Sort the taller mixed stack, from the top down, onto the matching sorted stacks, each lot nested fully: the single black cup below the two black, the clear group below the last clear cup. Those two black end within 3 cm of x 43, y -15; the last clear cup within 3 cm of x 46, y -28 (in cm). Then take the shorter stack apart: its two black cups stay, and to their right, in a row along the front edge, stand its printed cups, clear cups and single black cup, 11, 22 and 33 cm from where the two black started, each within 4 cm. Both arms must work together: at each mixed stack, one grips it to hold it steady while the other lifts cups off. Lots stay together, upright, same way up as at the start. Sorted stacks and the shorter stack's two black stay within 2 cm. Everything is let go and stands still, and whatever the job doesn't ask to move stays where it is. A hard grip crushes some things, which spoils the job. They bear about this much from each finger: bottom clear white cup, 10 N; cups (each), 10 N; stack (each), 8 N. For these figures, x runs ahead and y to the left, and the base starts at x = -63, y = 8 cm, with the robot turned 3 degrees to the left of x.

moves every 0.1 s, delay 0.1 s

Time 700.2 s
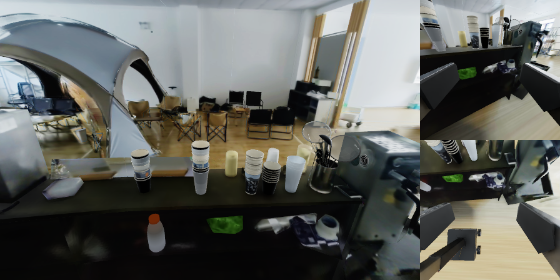C522 R643577355501584554600500498080e682561255 L532655341542508590591501458080e421651246 E500523

B517510500
B517510500
B517510500
B518510500
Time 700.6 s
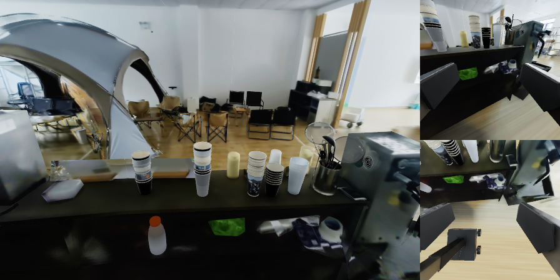C522 R643577356501584554600500499080e683561257 L532655342541508591591501458080e422651246 E500523

B518511500
B517511500
B517511500
B517510500
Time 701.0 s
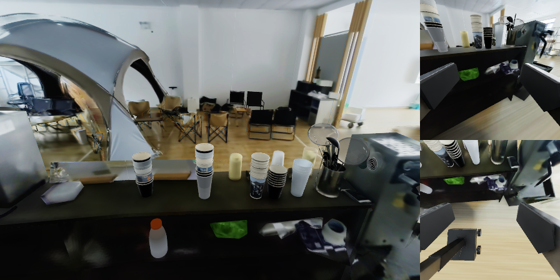C522 R645573354501584554600500498080e684557255 L533650341542508591591501458080e423647245 E500523

B517510500
B517510500
B517510500
B517510500
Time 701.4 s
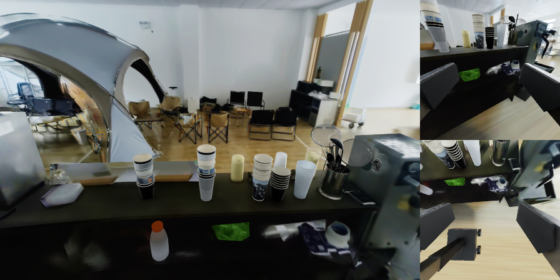C521 R644574354501584554600500498080e682558255 L532651341542508590591501458080e421648246 E500523

B517510500
B517510500
B517510500
B517510500
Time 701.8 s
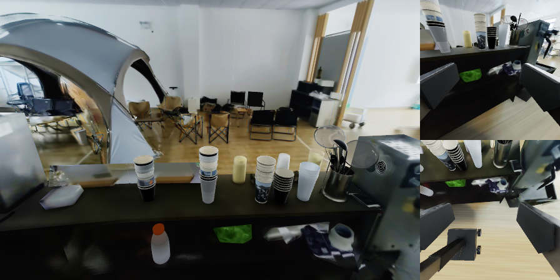C523 R644576354501584554600500499080e683560255 L532654340541508591591501458080e422650244 E500523

B517510500
B517510500
B517510500
B517510500
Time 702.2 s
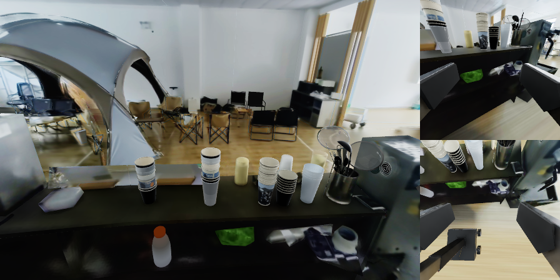C522 R644573356501584554600500499080e683557257 L532651341541508591591501459080e422647245 E500523

B517510500
B517510500
B517510500
B518510500
